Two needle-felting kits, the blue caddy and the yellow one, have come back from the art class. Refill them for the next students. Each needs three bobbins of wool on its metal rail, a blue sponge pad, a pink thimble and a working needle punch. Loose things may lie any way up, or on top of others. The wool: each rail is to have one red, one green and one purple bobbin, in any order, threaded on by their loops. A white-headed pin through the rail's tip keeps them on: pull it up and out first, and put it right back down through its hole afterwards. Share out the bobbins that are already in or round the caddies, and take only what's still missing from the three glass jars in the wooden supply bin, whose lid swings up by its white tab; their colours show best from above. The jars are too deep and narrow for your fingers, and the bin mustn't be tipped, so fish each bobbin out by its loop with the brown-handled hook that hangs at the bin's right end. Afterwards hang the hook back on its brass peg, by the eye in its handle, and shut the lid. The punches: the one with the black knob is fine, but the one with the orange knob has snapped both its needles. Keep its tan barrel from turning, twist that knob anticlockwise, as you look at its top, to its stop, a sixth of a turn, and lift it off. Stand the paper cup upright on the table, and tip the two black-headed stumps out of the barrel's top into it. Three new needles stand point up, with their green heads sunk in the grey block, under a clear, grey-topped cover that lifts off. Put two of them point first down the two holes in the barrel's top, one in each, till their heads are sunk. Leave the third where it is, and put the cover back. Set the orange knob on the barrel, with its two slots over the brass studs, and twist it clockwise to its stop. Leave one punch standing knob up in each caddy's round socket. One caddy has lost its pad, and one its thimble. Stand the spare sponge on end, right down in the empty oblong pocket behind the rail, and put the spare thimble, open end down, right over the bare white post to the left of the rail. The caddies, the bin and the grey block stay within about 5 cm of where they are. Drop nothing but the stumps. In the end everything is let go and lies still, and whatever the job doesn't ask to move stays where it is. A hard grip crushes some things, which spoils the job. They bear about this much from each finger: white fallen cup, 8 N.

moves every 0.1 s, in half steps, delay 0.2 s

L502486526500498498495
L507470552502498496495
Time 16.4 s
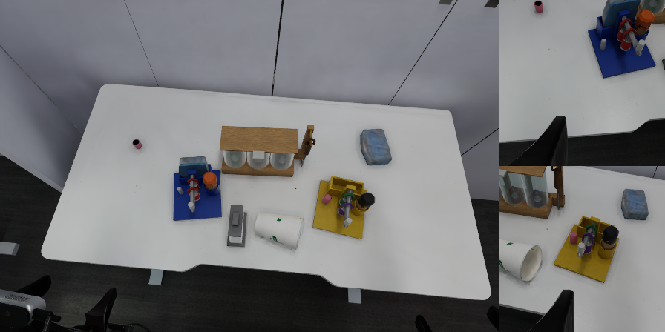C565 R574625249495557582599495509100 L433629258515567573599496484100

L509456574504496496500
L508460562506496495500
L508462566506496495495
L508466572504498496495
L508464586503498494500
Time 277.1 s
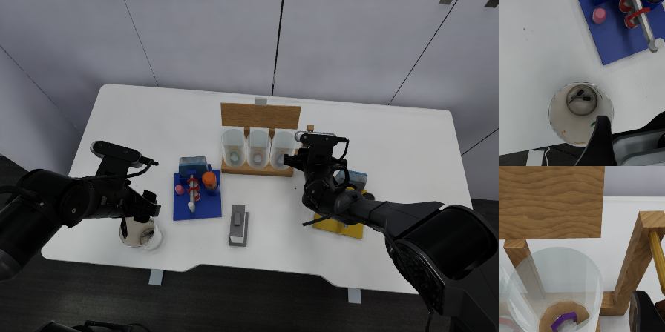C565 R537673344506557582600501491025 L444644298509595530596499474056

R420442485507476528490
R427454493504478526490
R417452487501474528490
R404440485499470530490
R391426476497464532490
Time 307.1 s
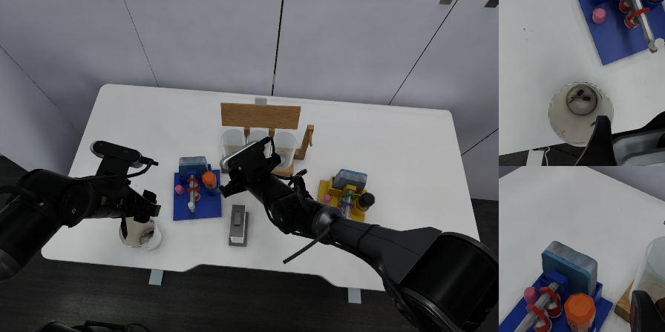C565 R489660329451553569582503557024 L444644298509595530596499474056

R511496511504504502490
R511496511506504499490
R511496511506504501490
R511496511504504502490
R511494511504504502490
R511494509504504502490
R511494511504504502490
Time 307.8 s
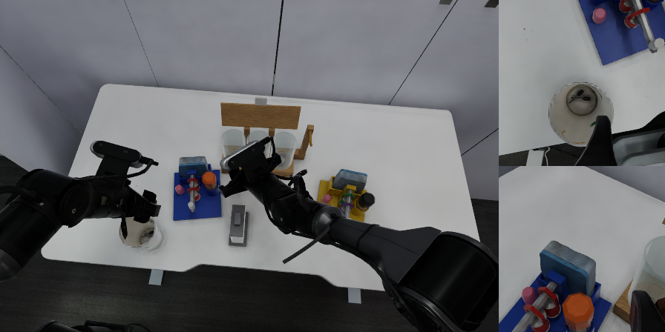C565 R489660329451553569582503557024 L444644298509595530596499474056

R511494511504504502490
R511494509504504502490
R511494509504504502490
R511494511504504502490
R511494511504504502490
R511494509504504502490
R511494509504504502490
R511496511504504502490
R511496509
R511494509504504502490
R511494509504504502490
R511494511504504502490
R511494509504504502490
R511494509504504502490
R511494511
R511508511504504502490
R511520511504504502490
R511528511504504502490
R511526511506504501490
R511520509506504501490
R511510509506502501490
R509508509506502501490
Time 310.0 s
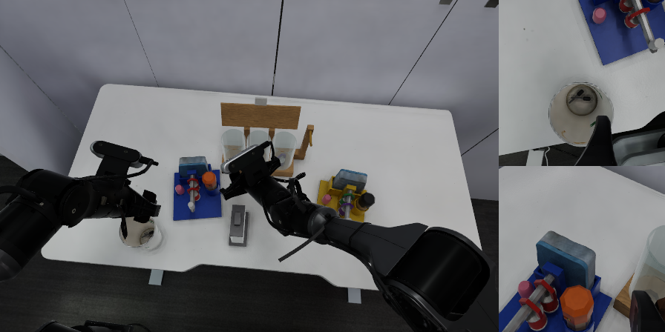C565 R489665329451554569583502556025 L444644298509595530596499474056

R509508509504502502490
R511512511504504502490
R511512509504504504490
R509508511506504503490
R509502511506502503490
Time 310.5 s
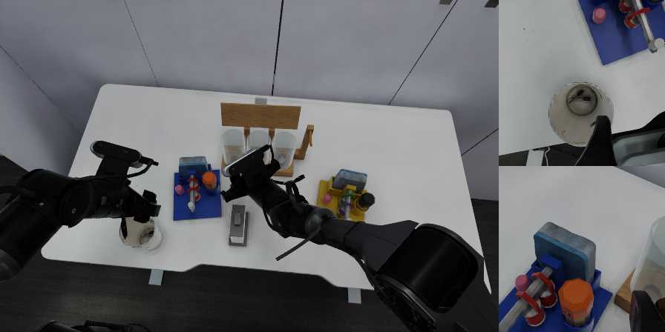C565 R489668329451554569582502557025 L444644298509595530596499474056

R511498509506502501490
R511496509
R511496509
R511496507
R511496507
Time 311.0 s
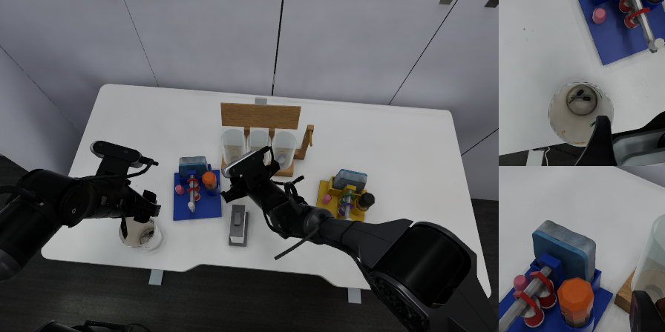C565 R489670329451553569582502557025 L444644298509595530596499474056

R511496507
R511496507
R511496507
R511496509
R509496507
R507496505
R504498504
R504498504
R502498504
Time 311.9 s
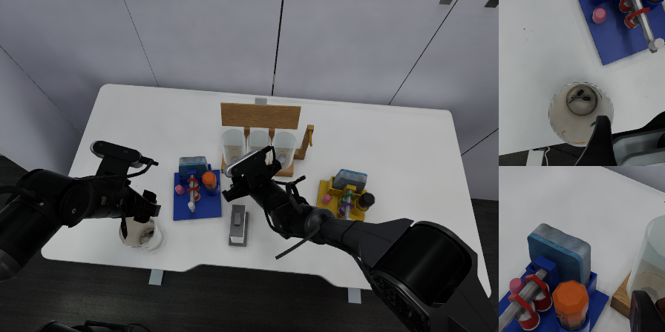C565 R490669330451552570583502556025 L444644298509595530596499474056

R502498502
R502498502
R502498504
R502498504
R502498502
hold
R502498502
R502498502
R502498502
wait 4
R503500488
R506500475
R507470471
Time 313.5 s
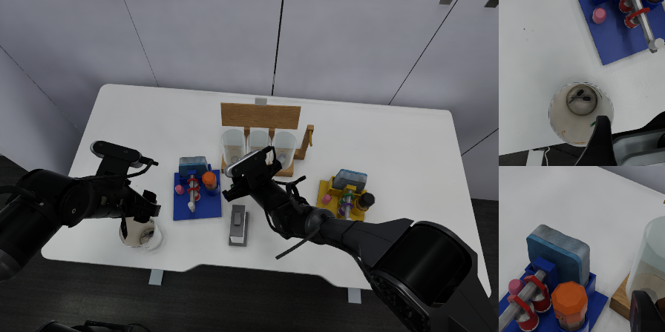C565 R490669330451551571583502556025 L444644298509595530596499474056

R504432476
R516398495504502504490
R533388509504504504490
R556396523506508503490
R575406535508510503490
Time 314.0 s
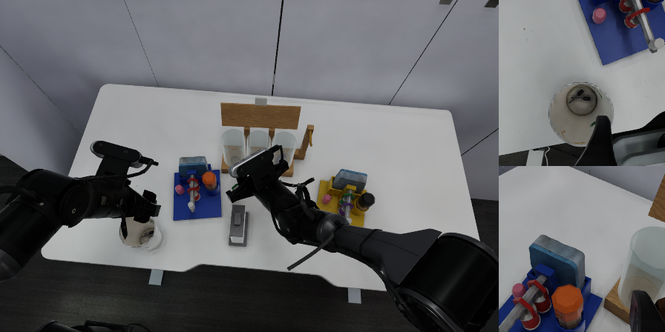C565 R493659327452550573584502554025 L444644298509595530596499474056

R588420544511514505490
R593428548512514505490
R586448544513512507490
R580462541513510507490
R572470538513510507490
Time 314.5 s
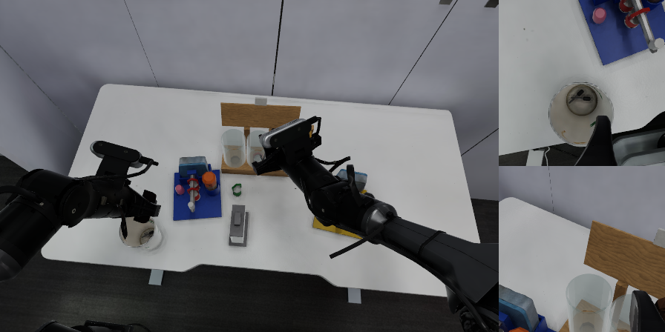C565 R510641336458542581589501546025 L444644298509595530596499474056

R558500537506508503490
R548526538500508502490
R529530528
R510546523490502497490
R496546520486500495490
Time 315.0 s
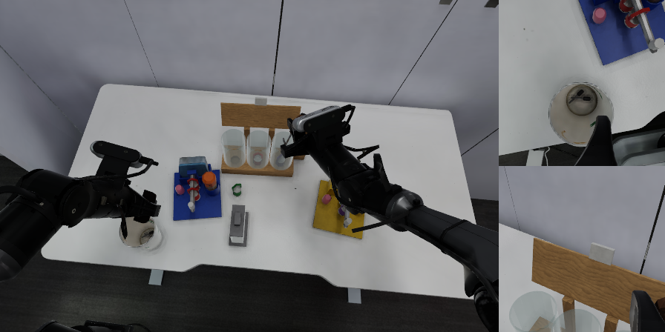C565 R524641344463537585592502539025 L444644298509595530596499474056

R490548519483498493490
R493538511488498495490
R495532509489500495490
R495528511489500495490
R495526511490500497490
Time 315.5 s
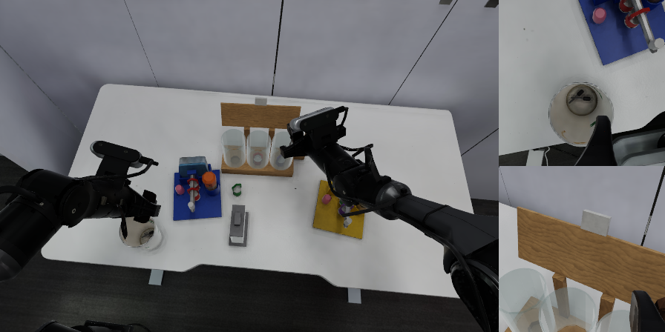C565 R524651347465546582592502538025 L444644298509595530596499474056

R495524509490500497490
R495522509492500497490
R497518508492500497490
R497518506494500497490
R497518506494500497490
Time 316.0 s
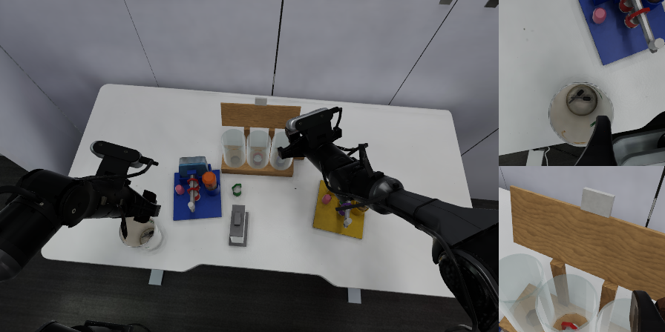C565 R524656348466551579592502538025 L444644298509595530596499474056

R497514506494500497490
R496508504
R496502504
R496500504
R496500504
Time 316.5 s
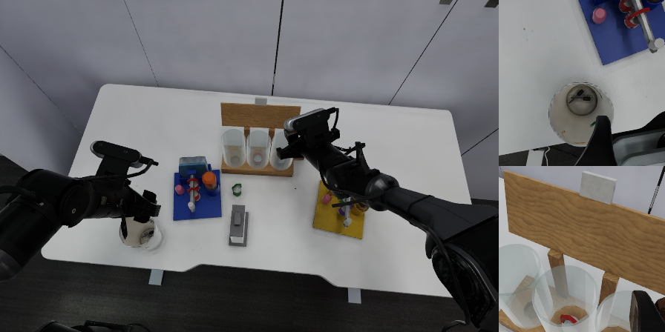C565 R524659349467554577593502538025 L444644298509595530596499474056

R498498502
R498498502
hold
hold
R498498502
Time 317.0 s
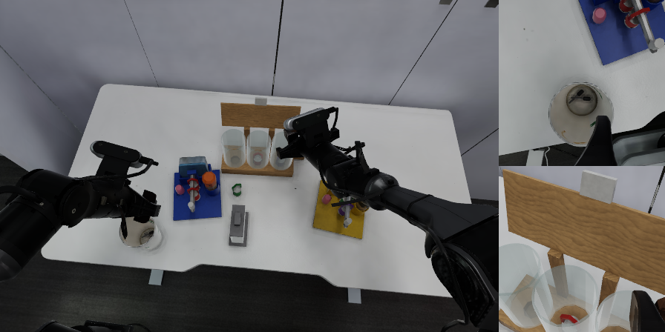C565 R524659349467555577593502538025 L444644298509595530596499474056

R497514506
R497532508
R497548506
R499550506
R499530506
R498512504
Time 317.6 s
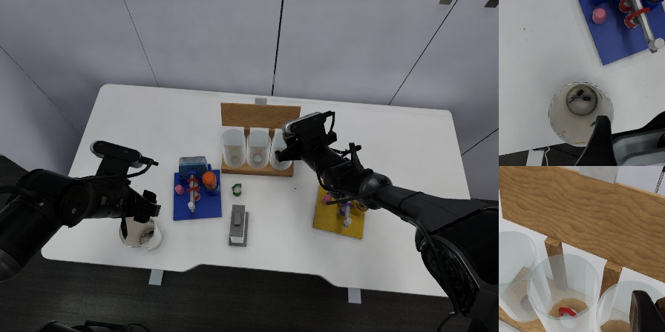C565 R523665349468556576593502538025 L444644298509595530596499474056

R495498509504498504490
R489494513504498504490
R487494517506498503490
R488492519506500503490
R489492513
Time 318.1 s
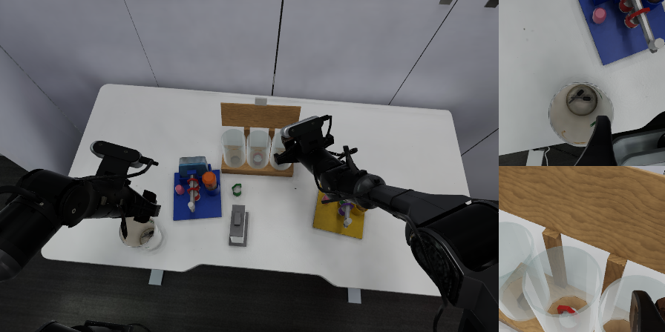C565 R523669350467555577592502538025 L444644298509595530596499474056

R491492509
R494478503
R498464500504500504490
R500440496508500503490
R501420490511500505490
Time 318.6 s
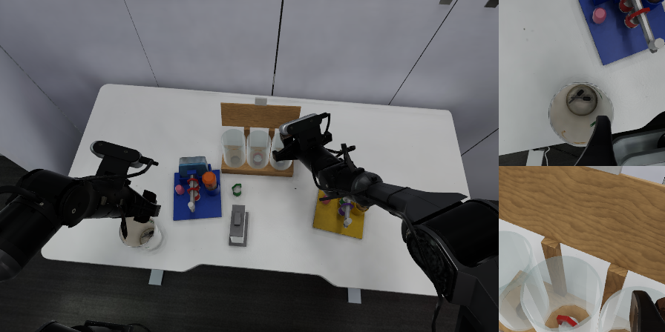C565 R522668352467554577592502538025 L444644298509595530596499474056

R506402479513498507490
R508390473515498507490
R507382471517498509490
R507380471519500508490
R507380469517500509490
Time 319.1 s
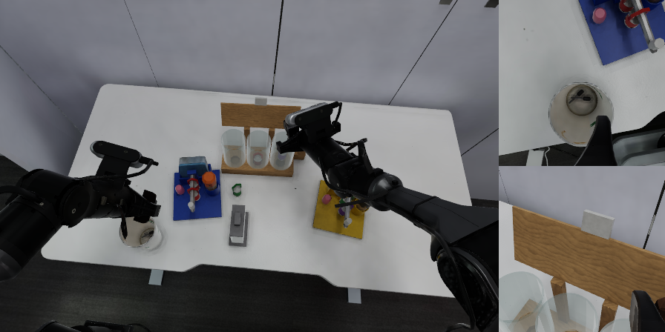C565 R523650350465545582592502539025 L444644298509595530596499474056

R507382467517500507490
R499414462508498503490
R488446457498498498490
R482472451492498497490
R479482450488498495490
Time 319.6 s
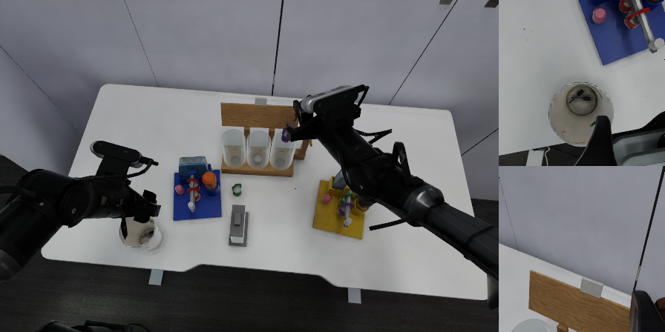C565 R525627346463533587592502538025 L444644298509595530596499474056

R477512446488498495490
R475542442485498493490
R475558446487498493490
R478566452489498495490
R480566460494498497490
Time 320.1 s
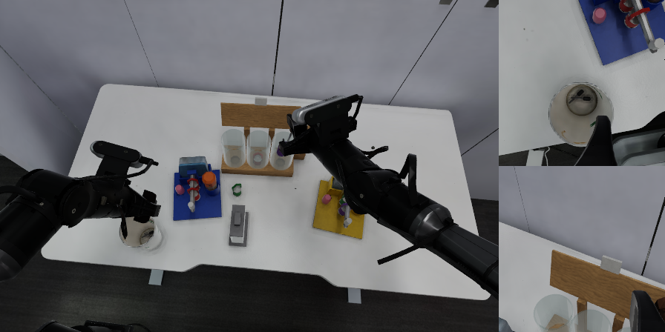C565 R521628336464542583592503539025 L444644298509595530596499474056

R483564465494498497490
R483572469494498497490
R483574471
R484572475496498498490
R486548483
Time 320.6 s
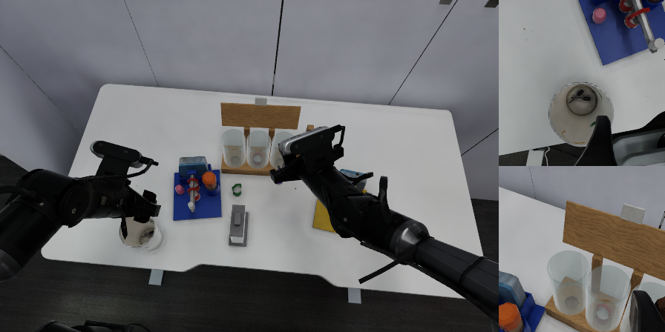C565 R518642328465549580592502539025 L444644298509595530596499474056

R489540485
R491534487
R491536487500498500490
R491532487
R491526489
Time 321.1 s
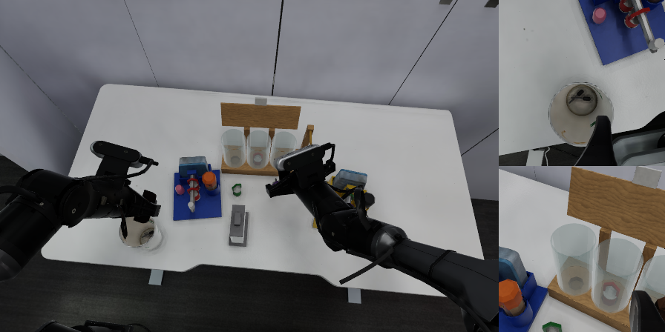C565 R516652325465550579592502539025 L444644298509595530596499474056

R491522491
R491520491500498500490
R493520491
R493520489
R493516489
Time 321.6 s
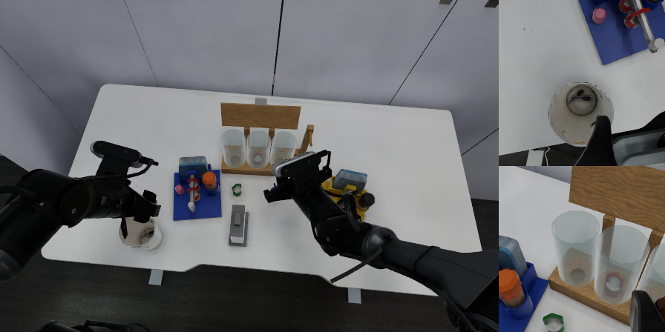C565 R516657324465551579592502539025 L444644298509595530596499474056

R493510491
R493506493
R495504494
R495502492
R495502492
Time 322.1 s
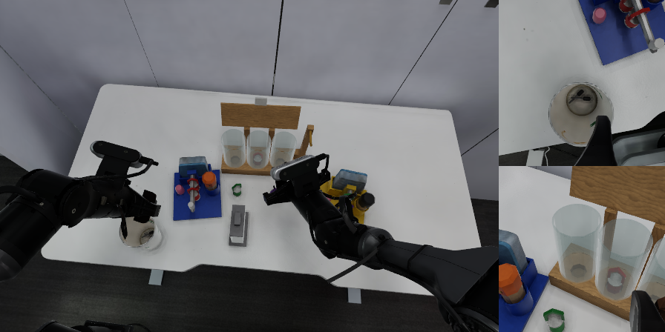C565 R516659324465551579592502539025 L444644298509595530596499474056

R495502494
R495502494
R495502494
R495502494
R495502494
R495502494
R495502494
R495502494
R495502494
R496502496
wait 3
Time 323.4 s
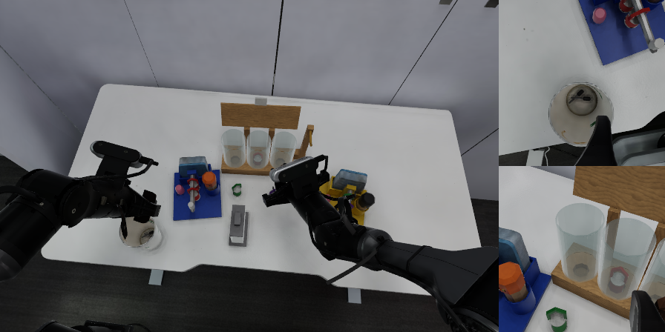C565 R515659323465551578592502540025 L444644298509595530596499474056

hold
R500514500
R502526500
R502536500
R502538500
R502538502
R504538502
R504524502
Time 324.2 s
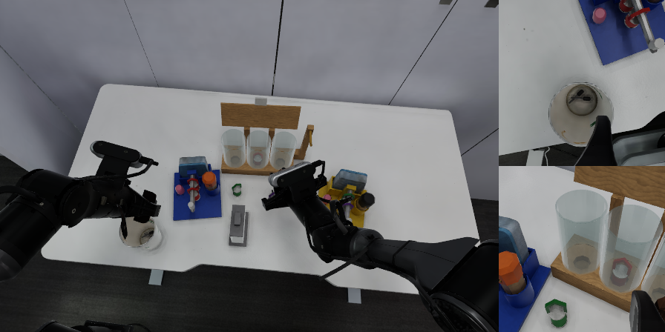C565 R515665323465551578591502540025 L444644298509595530596499474056

R504512502
R509502489
R512500477
R515478470
R514450473500502500490
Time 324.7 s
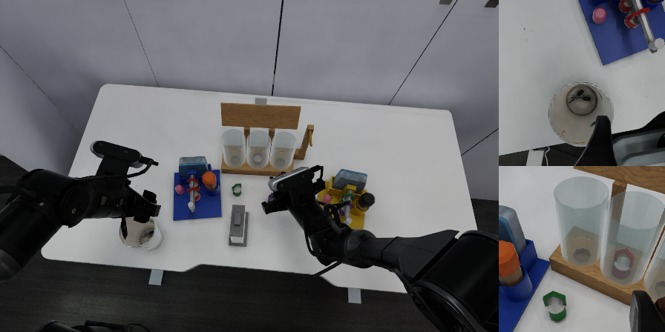C565 R515670322465551578591501540025 L444644298509595530596499474056

R533452505500516502490
R553474533498530500490
R565508550496540498490
R568522560498544500490
R555526549498534500490
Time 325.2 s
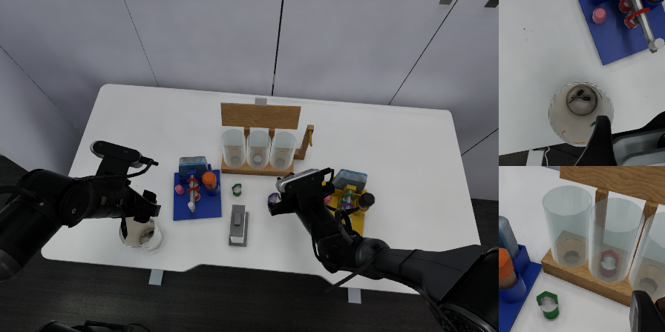C565 R520664321471551581594502533025 L444644298509595530596499474056

R555528549500534500490
R555526551500534500490
R551520550502532500490
R544516546502528500490
R536512543502522500490
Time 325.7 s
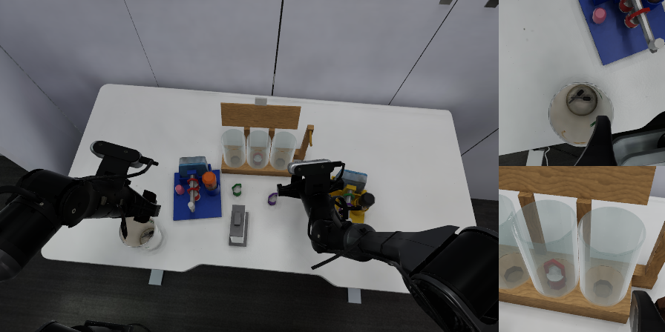C565 R531670330491552585600502509025 L444644298509595530596499474056

R530510539500518500490
R527508536500514500490
R521504528500512498490
R514502525500508498490
R510502523
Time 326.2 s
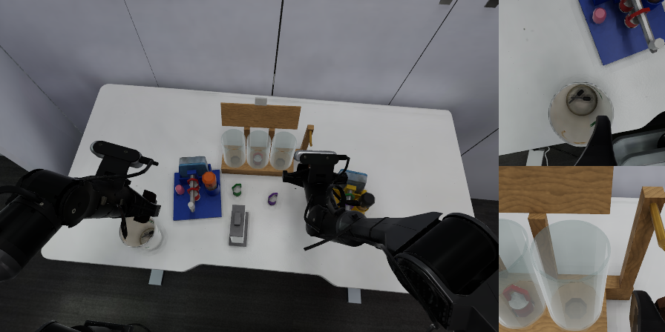C565 R536673337502552586600502496025 L444644298509595530596499474056

R508500523
R508500523
R506502522
R505504516
R503504510
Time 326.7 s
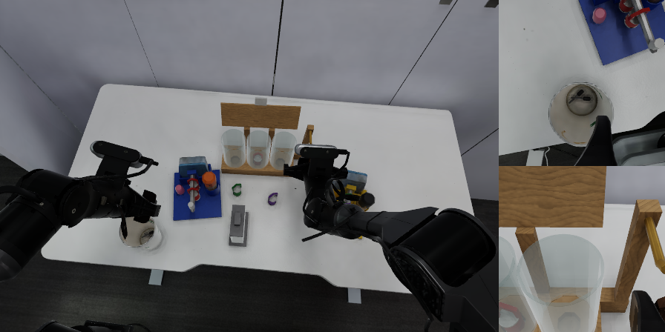C565 R537673341505551586600501494025 L444644298509595530596499474056

R503502508
R503500506
R505500506
R505502506
R505502506
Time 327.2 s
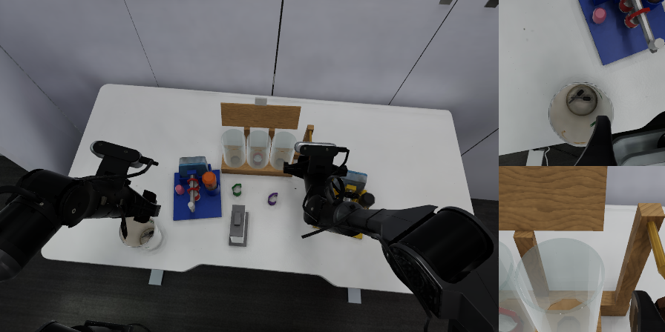C565 R537674342505551586600501494025 L444644298509595530596499474056

R504502504
R505500506
R503500506
R502500504
R502502504
R504502504
R505500506
R504500504
R504500504
R504502504
R504502504
R502500504
R502500504
R504502504
R502502504
R504500504
R502500504
R502502504
R502500504
R502502504
R502502504
R503500510
R503500516
R504500522
R506502524
R506502518
R505504516
R506504518
R506504522
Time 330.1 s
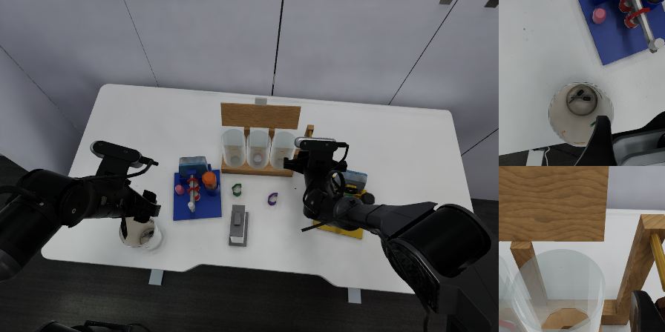C565 R537674345505551586600501494025 L444644298509595530596499474056

R504504524
R503504516
R503504516
R506506518
R504504522
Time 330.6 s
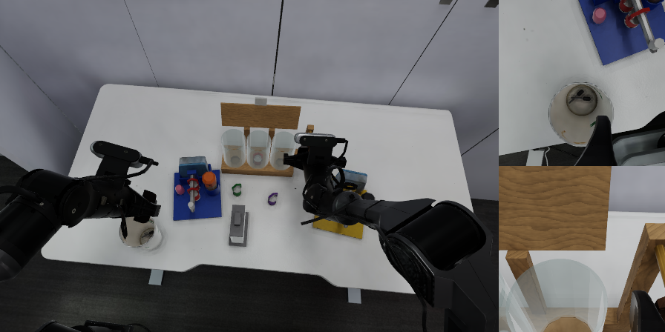C565 R538675348505551586600501493025 L444644298509595530596499474056

R506504522
R504508518
R505512516
R503512514
R503506512
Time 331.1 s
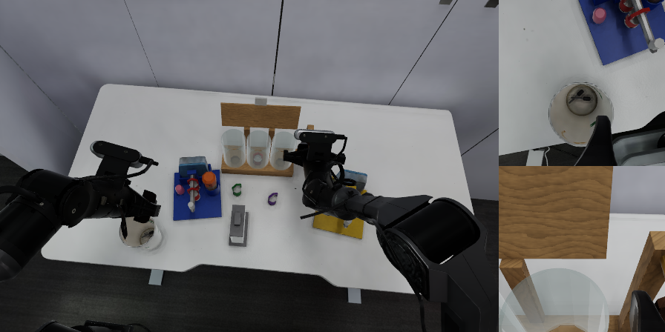C565 R538676350505551586600501493025 L444644298509595530596499474056

R503504508
R505502506
R505502506
R505502506
R505502506
R505502506
R505502506
R504502504
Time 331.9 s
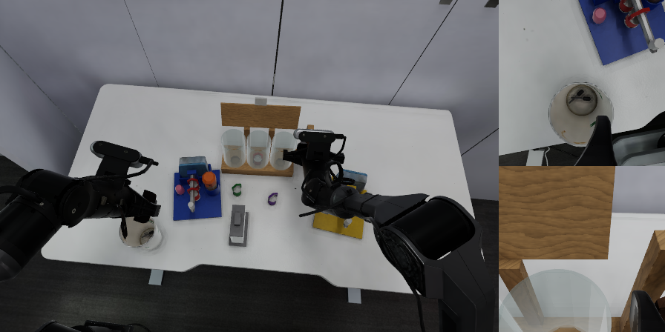C565 R538677351505551586600501493025 L444644298509595530596499474056

R504502502
hold
hold
hold
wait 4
R502502500500500502517
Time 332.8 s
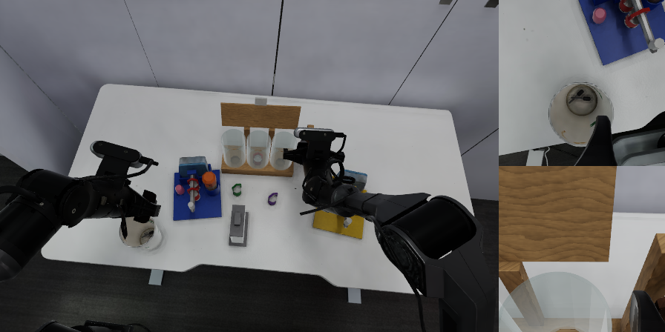C565 R538677352505552586600502494025 L444644298509595530596499474056

R502502500500500502517
R502502500500500502511
R494500497
R489500495
R489500495
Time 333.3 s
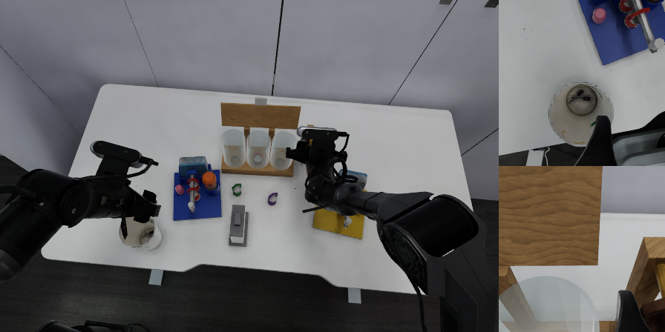C565 R540677353505552585600502493040 L444644298509595530596499474056

R489500495
R489500495
R486484477
R486470459
R487454449
R489442447
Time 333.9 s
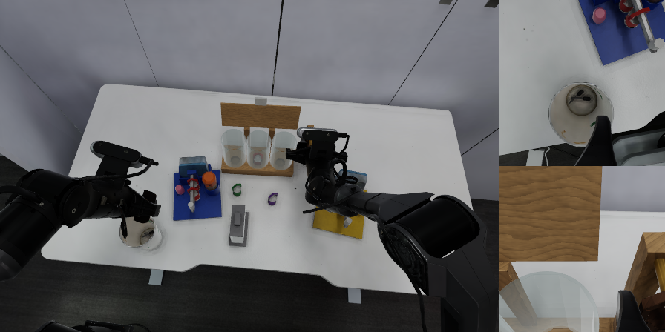C565 R539677351505552585600502493040 L444644298509595530596499474056

R468436475508500499500
R444434501512502499500
R428440525516502499506
R423444539518502498506
R431458540516502499500
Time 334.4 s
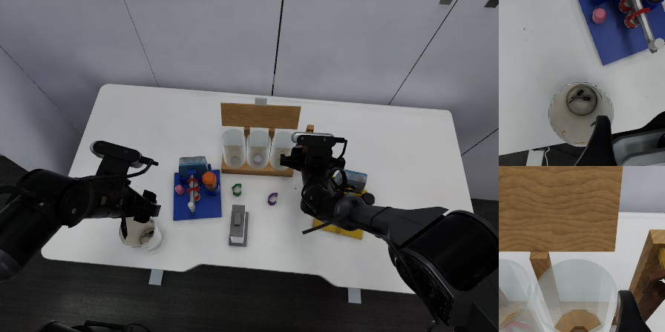C565 R533668345504551586600503494041 L444644298509595530596499474056

R433466540514502497500
R433468540514502497500
R437468538514504497500
R456476524510502497500
R466480519508502497507
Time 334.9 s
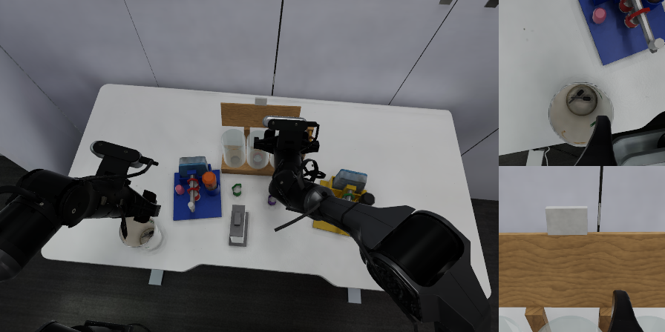C565 R518661353504543590600503494045 L444644298509595530596499474056

R469482517508502497507
R467480517508502499500
R469480515508502499500
R473482512506502499500
R479484510
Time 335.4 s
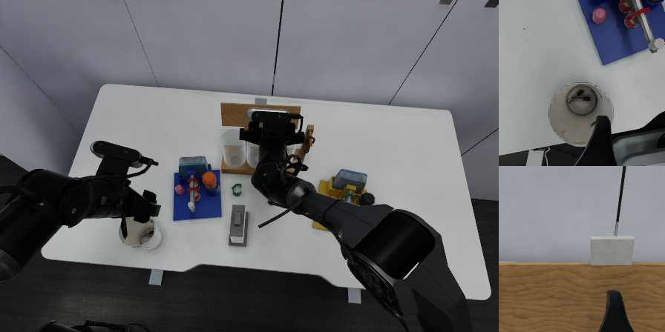C565 R511658358504538592600503494052 L444644298509595530596499474056

R481486508
R481486508506502497500
R481486508506502497500
R482486506
R488488501
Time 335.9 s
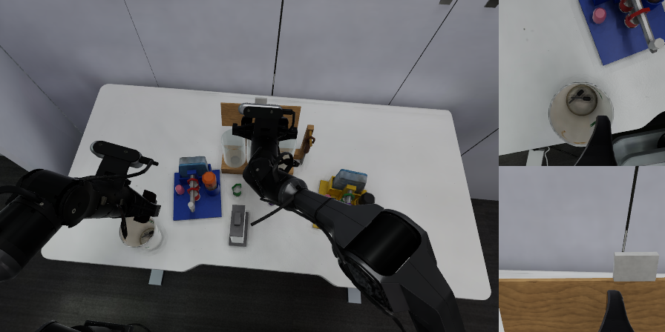C565 R508657360505537593600503494052 L444644298509595530596499474056

R492488499
R494490499
R494490499
R494490499
R494490499
R494492499
R496492498
